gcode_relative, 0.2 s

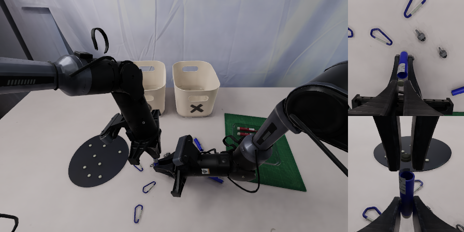R 255 41 54, 21 91 -36, 97 -23 -2, 12. L 257 50 120, -7 -23 -97, 97 -23 -2, 7. Camera -9 1 493, 74 -1 -68, -1 -100 0

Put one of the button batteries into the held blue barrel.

T1 G91 G1 X0.0 Y0.0 Z0.0 A0.0 B0.0 C0.0 S0.0
T2 G91 G1 X0.0 Y-1.0 Z-2.0 A0.0 B0.0 C0.0 S0.0
